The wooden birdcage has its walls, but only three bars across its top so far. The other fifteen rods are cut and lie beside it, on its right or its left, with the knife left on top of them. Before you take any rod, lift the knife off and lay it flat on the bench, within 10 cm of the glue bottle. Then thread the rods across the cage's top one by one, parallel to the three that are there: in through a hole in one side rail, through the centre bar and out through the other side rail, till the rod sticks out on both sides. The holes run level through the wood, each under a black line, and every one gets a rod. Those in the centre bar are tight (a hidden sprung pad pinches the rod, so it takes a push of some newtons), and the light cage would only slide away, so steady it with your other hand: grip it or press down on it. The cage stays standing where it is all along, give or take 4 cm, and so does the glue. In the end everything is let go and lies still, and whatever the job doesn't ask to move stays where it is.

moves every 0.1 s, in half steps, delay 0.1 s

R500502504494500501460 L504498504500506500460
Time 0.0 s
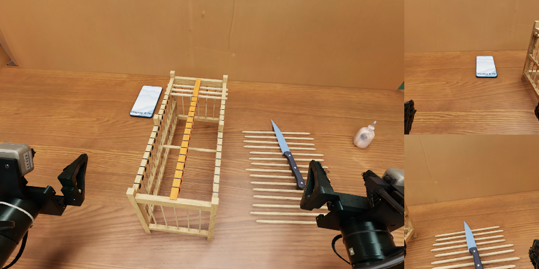C549 R562581305510503599599511490097 L436583313509513599600501491097

R501506510490498499460 L507496507498512502460
R500510522476496498461 L519490514496526504460
R497502530470492497478 L532484519495540507476
R495492539468490497490 L546472522497554506486
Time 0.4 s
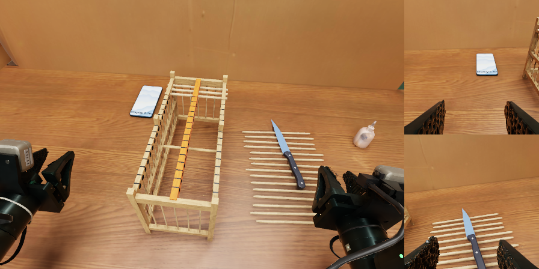C549 R562587308509519598599510489036 L436585315513518597599501486037

R494484543467490495500 L556456521501562508500
R494486545467490495500 L562452520503566508500
R494488547465490495500 L562450520505568508500
R496492547463488495500 L558450519505566510500
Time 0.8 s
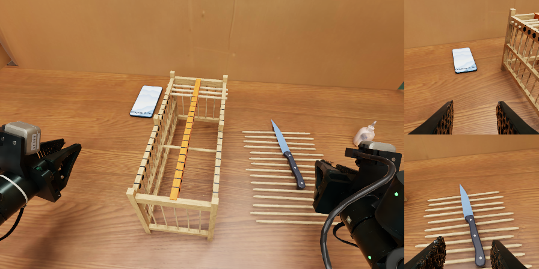C549 R563590314507543590599506490036 L441583320537524590592501461035

R494490549465488495500 L554448519507566509500
R493488551467488495500 L550446518509564509500
R493490551468488497500 L546448518511564509500
R493490553466488497500 L544450518511562509500
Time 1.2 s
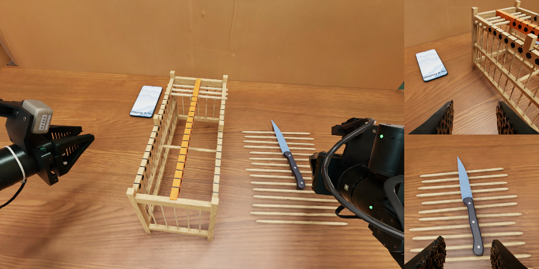C549 R563594320503566575600503493036 L447581324561532573577497436035

R493494553466488497500 L542444522515562509500
R493490557467486495500 L540444522517560509500
R493492557467486495500 L538446525521560506500
R493494557465486495500 L540446524523562506500
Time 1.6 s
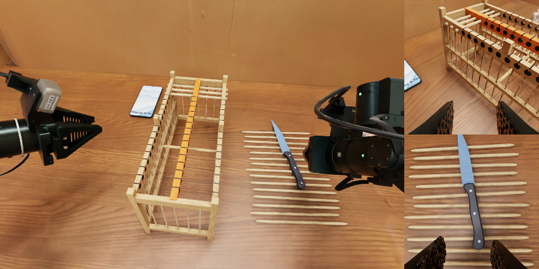C549 R562597326500584554600502497036 L452578328577537552558492419035

R495496559465488495500 L543446526525562506500
R495498559467488495500 L541446530531562505500
R497502558467490495500 L537448535532560503500
R497504556467490495500 L533452535534558501500
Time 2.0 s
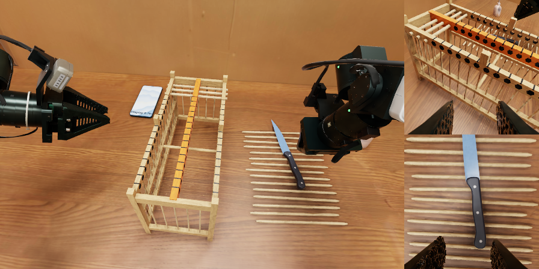C549 R561600332497595531600502502036 L457574331588540524532485406035

R499502554471490495500 L529458535536552501500
R498500546479492494500 L525466532538540499500
R500498540483492493500 L518474524534528499500
R499498534486492495500 L514480517526520498500
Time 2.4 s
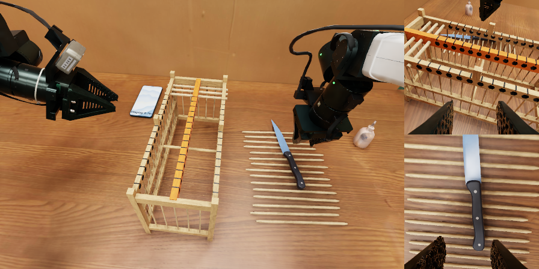C549 R561601338497599513600502505036 L460570334591540506511492401035

R499502534488492495500 L513484513518516498500
R499504530488492495500 L511488511514512497500
R496502526489494495500 L511490509510510497500
R496502526492494497500 L509490509508506497500
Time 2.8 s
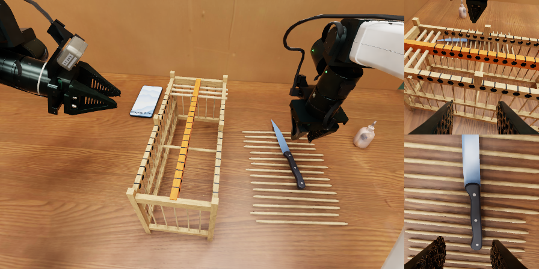C549 R562602341498600504600502507036 L461569335592540503505496400035

R496502526490494497500 L509490509508506497500
R498502522494494497500 L509490507506504497500
R498502518 L509492507506504497500
R497498512 L506494503
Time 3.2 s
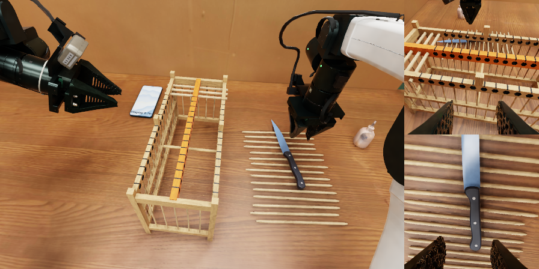C549 R562603343498600499600502508036 L461569336592540502503498400035

R497496510 L504494504
R495498511 L502494502
R495500511 L502496502
R497500508 L502496502
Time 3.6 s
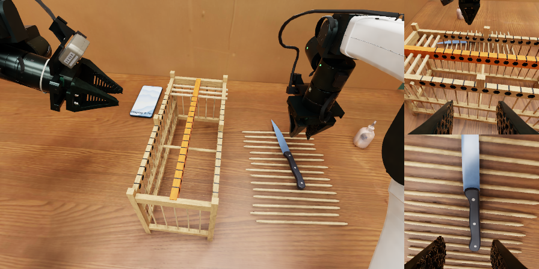C549 R561603344499600499600501509036 L462569336592540502502500400035

hold
hold
hold
hold
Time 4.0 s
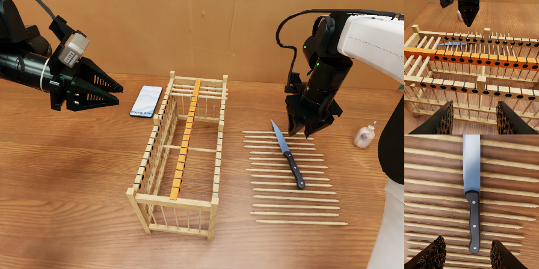C549 R561603344500600499599500510036 L462568336592539502502500400035

hold
R501516494 L512506497500502500500
R503532490 L526514496500506500500
R506560477 L543522492498508500500
R509576467 L553530489494510501500
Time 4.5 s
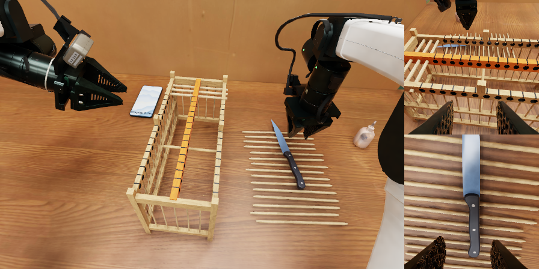C549 R561610343500600499599500511036 L467569337592539499497504400035

R511562467 L545530484488508499500
R512546473 L545532484488508499500
R509534485 L543536486488506501500
R507528487 L541536486486506501500
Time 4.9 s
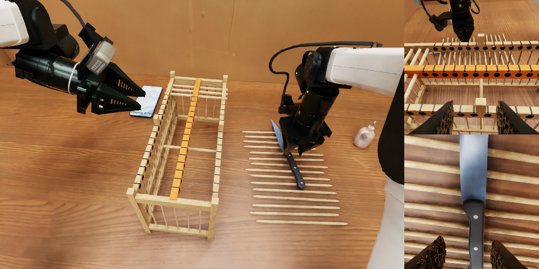C549 R561618341500600498599501512036 L474572336592539494491506401035

R507524487 L531534485484504501500
R507522487 L521536488486502501500
R507518487 L511530491488498501500
R507520485 L507530491488498501500
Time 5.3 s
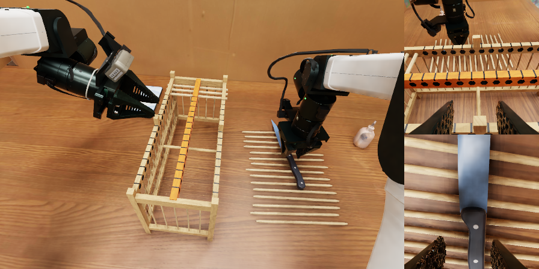C549 R561621341500600499599500512036 L479575335592539490488504401035

R507524487 L505530491488498501500
R509522485 L503526490490498501500
R507522485 L503528490490498501500
R507524485 L503530490490498501500
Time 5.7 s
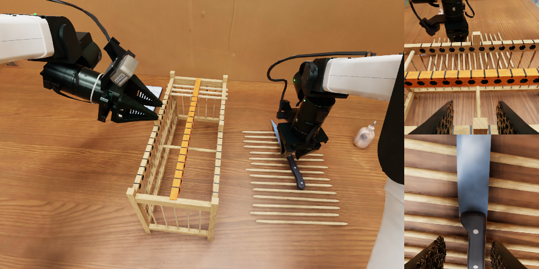C549 R561622341500600500599500512036 L480577335592539490488503401035

R507524485 L503526490490498501500
R509522483 L505528489490498501500
R509518483 L505528489490498501500
R507516485 L503524490490498501500
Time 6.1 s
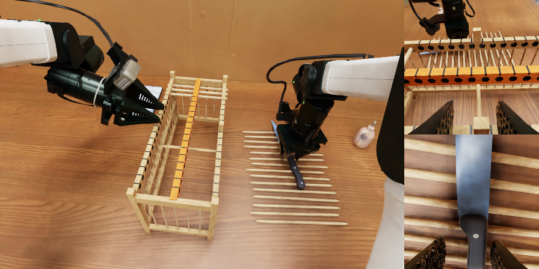C549 R561623341500600500599500512036 L481579335592539490488503401035

R507514485 L501520490490498501500
R507514485 L499516490490498501500
R507510489 L499516490490498501500
R506506495 L499516490492498501500
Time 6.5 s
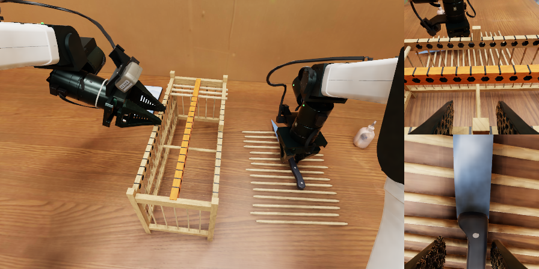C549 R562625340500600499599501511036 L481580335592539490488502401035

R502502498 L499516490492498501500
L499512494494498501500
L498504496
hold
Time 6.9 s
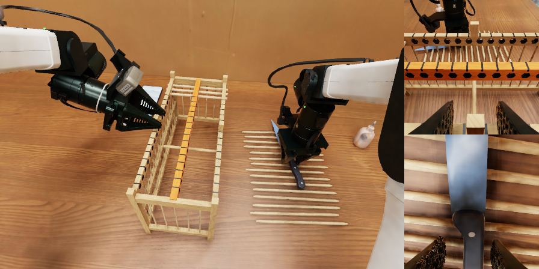C549 R562625339500600498599501511036 L481582334592539489489499401035

hold
hold
hold
hold
R500500500500498500464 L500498500500500500466
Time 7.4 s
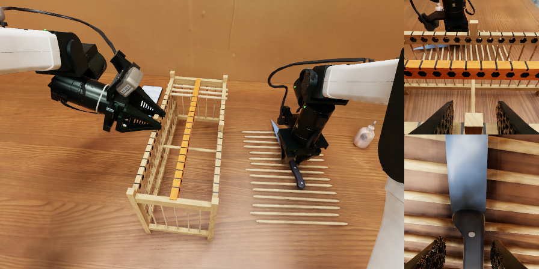C549 R562625339500600498599501511027 L481582334592539489489499401024

R500500500500498500464 L500498500500500500466
R500500500500498500482 L500498500500500500488
R500500502500498500482 L500498500500500502489
R500498502500500500482 L500498500500500502489
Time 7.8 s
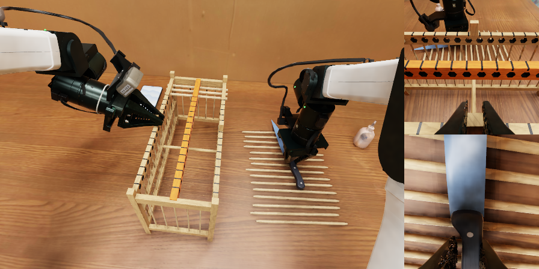C549 R562625339500600498599500511019 L481582334592539489489499401012

L500498502502500500489
R500490504502500500490
R501484506506500499490
R501468510510500499490
R501452514514500499490
R502430518520500498490 L500502500500500502490
R502408524528500499490 L500506500500500504490
R502400524530500499490 L500508500501500506490
R502406520528500497490 L500512500501500508490
R531436513516504499490 L500516500501500510490
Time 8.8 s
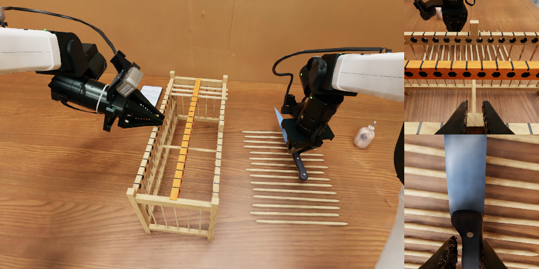C549 R562614342500600510599498511019 L481582334592539489489499401012

R559458511506510501490 L500518500501500512490
R565468510502510502490 L500520498499500512490
R570474520502512502490 L498518498499500512490
R572488518496510502490 L498518496499500512490
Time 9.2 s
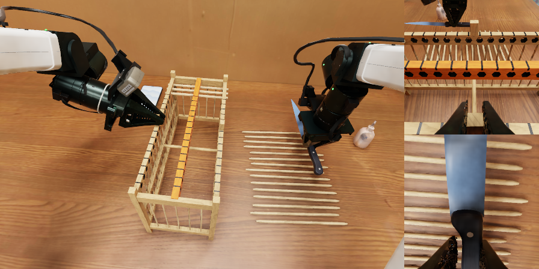C549 R574610343502599511600498504019 L481582334592539490489500401012

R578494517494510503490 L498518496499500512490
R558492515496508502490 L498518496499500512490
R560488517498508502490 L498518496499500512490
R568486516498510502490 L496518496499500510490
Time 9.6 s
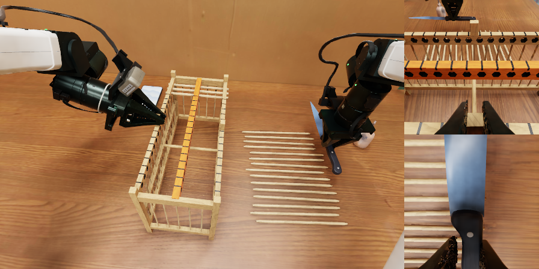C549 R585612343501600504600499497019 L482582334591539490489500401012

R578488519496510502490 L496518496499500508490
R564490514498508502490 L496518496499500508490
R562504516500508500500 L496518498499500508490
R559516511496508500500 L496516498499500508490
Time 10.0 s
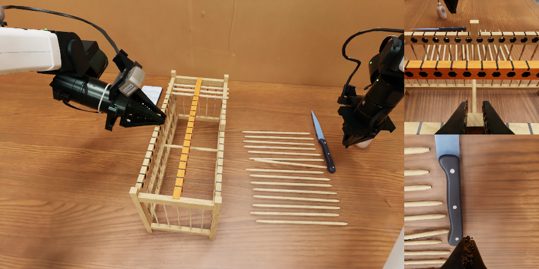C549 R597612344500600501600500491000 L482582334591540490489500401012

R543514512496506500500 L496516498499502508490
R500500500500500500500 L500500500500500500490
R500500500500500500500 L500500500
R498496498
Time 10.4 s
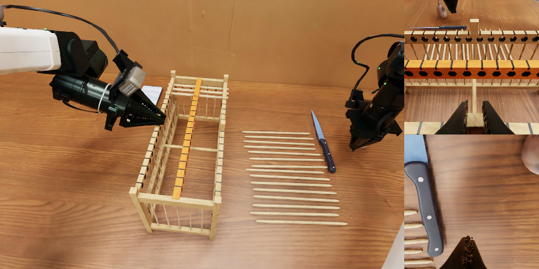C549 R601616344498600497599501488000 L482582334591540490490500401012

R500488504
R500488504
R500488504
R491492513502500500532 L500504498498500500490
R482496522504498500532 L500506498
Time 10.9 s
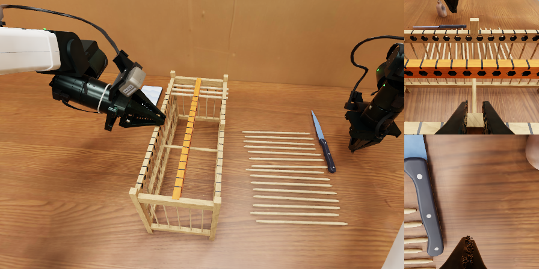C549 R601616344498600497599501488013 L482582334591541491490500401012

R468504543506498497518 L500510498498502502490
R455512552 L498514498496502504490
R460512546 L498514500
R467516537 L498514500
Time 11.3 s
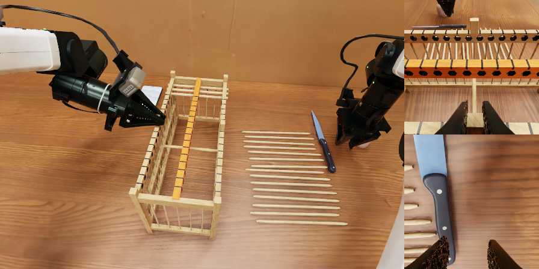C549 R595618349499600498600501492031 L482582334591541491490500401012

R477514532504504500500 L498514500
R479514532 L498514500
R482516526 L498514500
R488518521 L498514500
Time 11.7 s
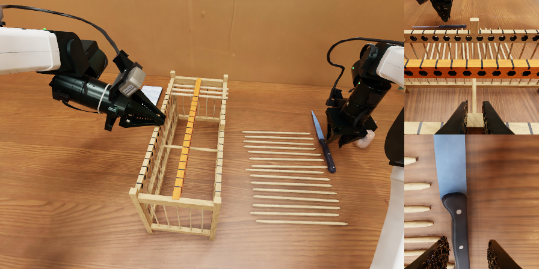C549 R593621352499600499600501492031 L482582334591541491490500401012

R491518515 L498514500
R491516509 L498514500
R490520503 L498514500
R490524501 L498514500
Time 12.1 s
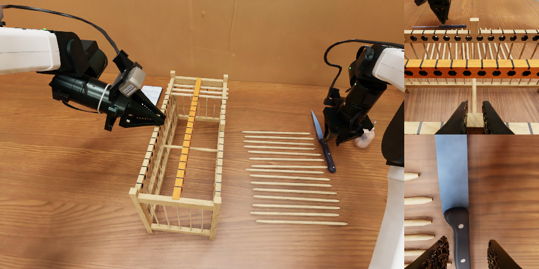C549 R593621354500600501600500491031 L482582334591541491490500401012

R488524497 L498514500
R488526495 L498514500
R488526497 L498514500
R488522497 L498514500
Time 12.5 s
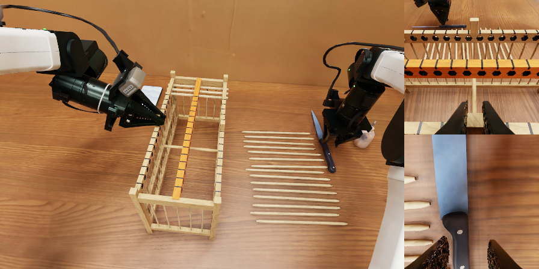C549 R593623354500600501600500491031 L482582334591541491490500401012

R488518497 L498514500
R488516497 L498514500
R488514499 L498514500
R488514499 L498514500
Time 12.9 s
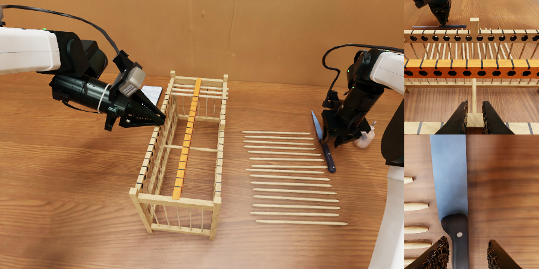C549 R593624354500600501600500491031 L482582334591541491490500401012

R488514499 L498514500
R490512499 L498514500
R494510499 L498514500
R498506498 L498514500
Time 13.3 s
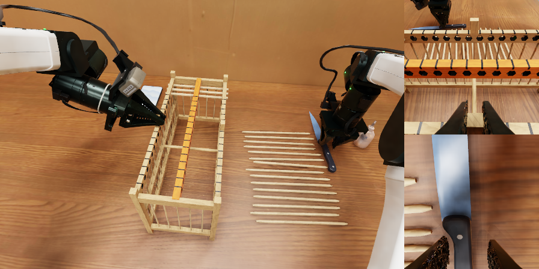C549 R592625354500600500600500490031 L482582334591541491490500401012

R500504498 L498514500
R500504498 L498514500
R500504498 L498514500
R500504498 L498514500
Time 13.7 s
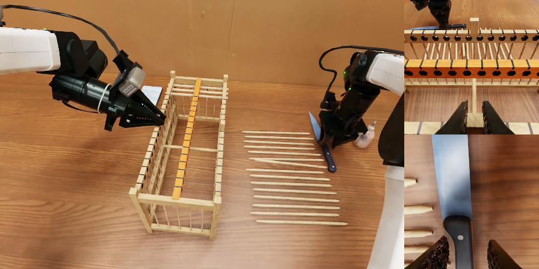C549 R592625354500600500600500490031 L482582334591541491490500401012

R500504498 L498514500
R500504498 L498514500
R500504498 L498514500
R500504498 L498514500
R500504498 L498514500
R500504498 L498514500
R496504498498498500500 L498514500
R492504501 L498514500
R492506499 L498514500
R494510499 L498514500
R492512497496498500500 L498514500
R492516497 L498514500
R492516497 L498514500
R492516497 L498514500
R492516497 L498514500
R492516497 L498514500
R492516497 L498514500
R492516497 L498514500
R492516497 L498514500
R492516497 L498514500
R492516497 L498514500
R492516497 L498514500
R492516497 L498514500
R492516497 L498514500
R492516497 L498514500
R496504498 L498514500
R502494500500498500500 L498514500
R502488504 L498514500
R502484504504498498500 L498514500
R497484508 L498514500
R487484507502496500500 L498514500
R489488507 L498514500
R489492507 L498514500
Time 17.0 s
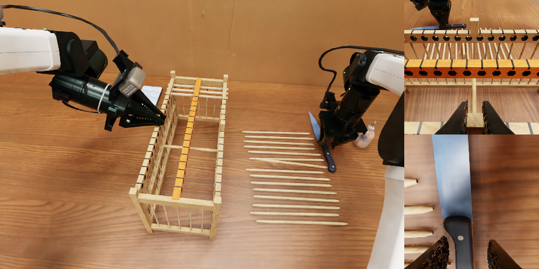C549 R592625354500600500600500490031 L482582334591541491490500401012

R490498505500496500500 L498514500
R488502503 L498514500
R488502503 L498514500
R488508501496496500500 L498514500
R488514499496496502500 L498514500
R488514499 L498514500
R488512499 L498514500
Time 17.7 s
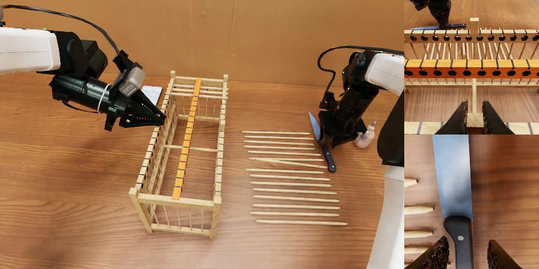C549 R592625354501600500600499491031 L482582334591541491490500401012

R488514499 L498514500
R488514499 L498514500
R488514499 L498514500
R488514499496496502500 L498514500
R488512499 L498514500
R488512499 L498514500
R488512499 L498514500
R488512499 L498514500
R488512499 L498514500
R488512499 L498514500
R488512499 L498514500
R490492505502496502500 L498514500
R491472511506496499500 L498514500
R491464511508496499500 L498514500
R493458513510496499500 L498514500
R491460513508496499500 L498514500
R491462511508496499500 L498514500
R491474511506496499500 L498514500
R491482509 L498514500
R493484507504496500500 L498514500
R496488504502498500500 L498514500
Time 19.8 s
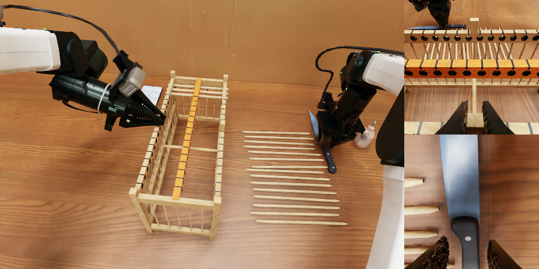C549 R590626354501600499600499492031 L482582334591541491490500401012

R501490508 L498514500
R499494506502498500500 L498514500
R499490506 L498514500
R501490506502498500500 L498514500
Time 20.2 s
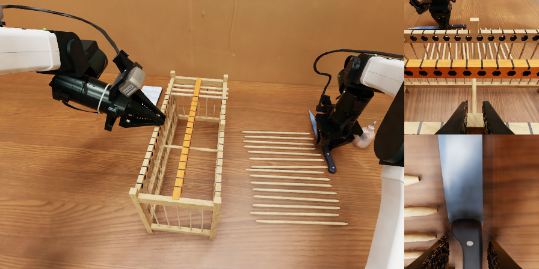C549 R590628353500600497600500492031 L482582334591541491490500401012

R501492506502498500500 L498514500
R501492508 L498514500
R501492506 L498514500
R499492508 L498514500
R499492506 L498514500
R501492506 L498514500
R501492506 L498514500
R499492508 L498514500
R501492506 L498514500
R501492508 L498514500
R501492506 L498514500
R501492506 L498514500
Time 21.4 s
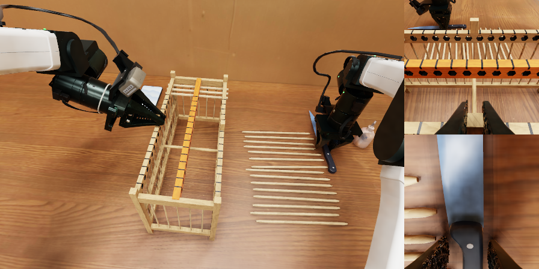C549 R590628353500600497600500492031 L482582334591541491490500401012

R500492504 L498514500
R500492504 L498514500
R500492504 L498514500
R500492504 L498514500
R500494504 L498514500
R500494502 L498514500
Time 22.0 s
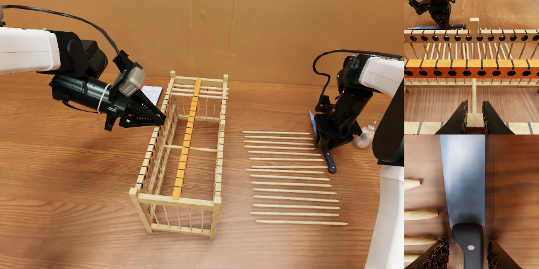C549 R590628354500600498600500492031 L482582334591541491490500401012

R500494502 L498514500
R500494502 L498514500
R500496502 L498514500
L498514500
L498514500
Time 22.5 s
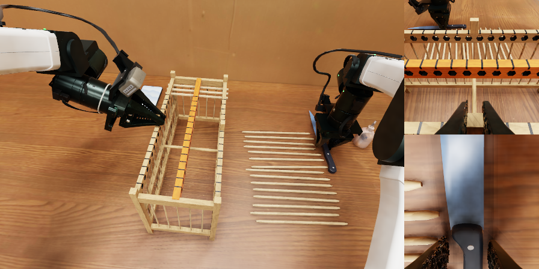C549 R590627354500600498600500492031 L482582334591541491490500401012

R500498498500500502468 L498514500
R500498500500500502469 L498514500
R500498500500500500481 L498514500
R500498502500502500481 L498514500
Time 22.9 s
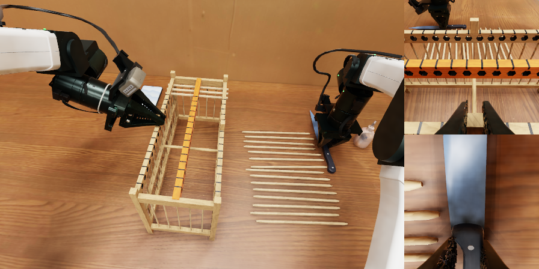C549 R590627354500600498600500493020 L482582334591541491490500401012

R500498502500502500481 L498514500
R503482506504500500490 L498514500
R503470506506500497490 L498514500
R503452510512500497490 L498514500
R505434514516502497490 L498514500
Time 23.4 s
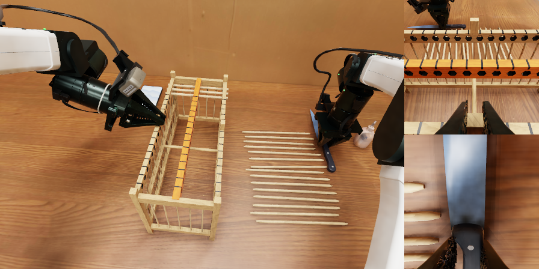C549 R590627355500600499600500493020 L482582334591541491490500401012

R530436493512502497490 L498514500
R554444475506504497490 L498514500
R548458472 L498514500
R559474463498506500490 L498514500
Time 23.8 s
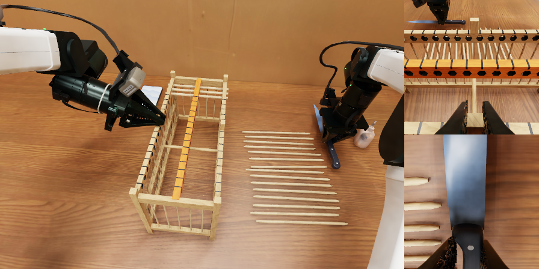C549 R594622353500600501600500492020 L482582334591541491490500401012

R555478463496504500490 L498514500
R551480465 L498514500
R536492481 L498514500
R523502490502500498490 L498514500
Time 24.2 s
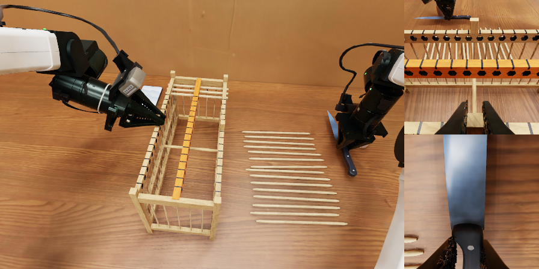C549 R601622348499600498599501489020 L482582334591541491490500401012

R513510489 L498514500
R509514489 L498514500
R505518488 L498514500
R505520486 L498514500
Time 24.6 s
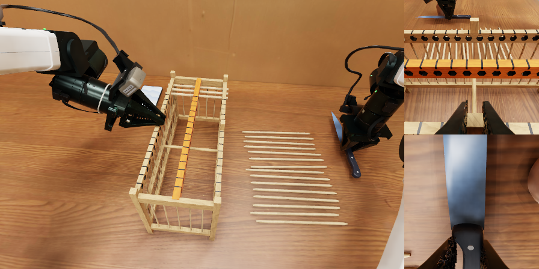C549 R603623348499600499599501489020 L482582334591541491490500401012

R505522486 L498514500
R505522484 L498514500
R505524486 L498514500
R505520484 L498514500
